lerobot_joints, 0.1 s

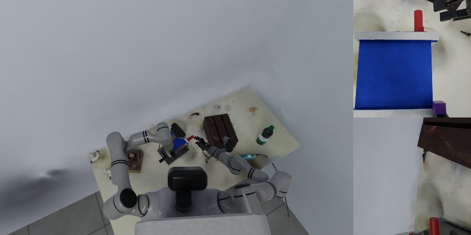R joints 16 76 -138 -108 -2 18 147, 415 -124 143, 71 51 -49, -40 -29 -87, 38. L joints -77 -88 127 88 101 90 158, 324 42 167, 8 -10 -99, -82 -58 0, 3. Camera -146 48 1287, 54 -4 -84, -4 -100 2
{"right_j1.pos": 16.0, "right_j2.pos": 75.9, "right_j3.pos": -137.9, "right_j4.pos": -107.6, "right_j5.pos": -1.6, "right_j6.pos": 17.8, "right_j7.pos": 146.6, "right_grip.pos": 59, "left_j1.pos": -77.1, "left_j2.pos": -87.6, "left_j3.pos": 127.0, "left_j4.pos": 87.7, "left_j5.pos": 100.7, "left_j6.pos": 89.5, "left_j7.pos": 158.1, "left_grip.pos": 5}

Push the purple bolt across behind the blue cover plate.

{"right_j1.pos": 16.0, "right_j2.pos": 75.9, "right_j3.pos": -137.9, "right_j4.pos": -107.6, "right_j5.pos": -1.6, "right_j6.pos": 17.8, "right_j7.pos": 146.6, "right_grip.pos": 59, "left_j1.pos": -77.1, "left_j2.pos": -87.2, "left_j3.pos": 126.8, "left_j4.pos": 88.0, "left_j5.pos": 100.5, "left_j6.pos": 89.6, "left_j7.pos": 157.9, "left_grip.pos": 5}
